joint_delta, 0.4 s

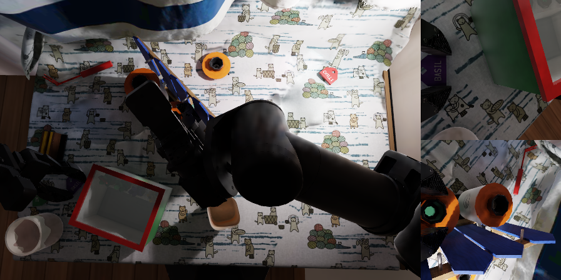R joints -19 -15 65 -115 -67 56 -66, 287 119 150, 51 31 -80, 60 -80 7, 45. L joints 14 58 -16 -72 -34 -52 -55, 130 387 16, -27 -36 -89, -79 61 0, 44. Camera 157 24 691, 15 2 -99, 2 -100 -1

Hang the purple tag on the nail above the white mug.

R508496490468469519463501 L537526521445528524488456
